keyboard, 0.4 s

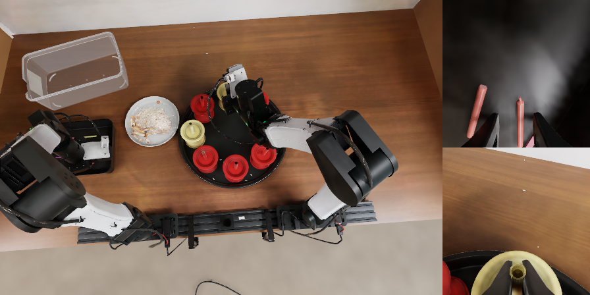R 16 698 415, -38 45 81, 91 0 42, 9. L -446 793 196, -13 99 -4, 30 0 -95, 23. Camera 812, -1 96 29, 100 1 0

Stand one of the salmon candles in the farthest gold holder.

R> x5 L> a1 r2 w1 x3
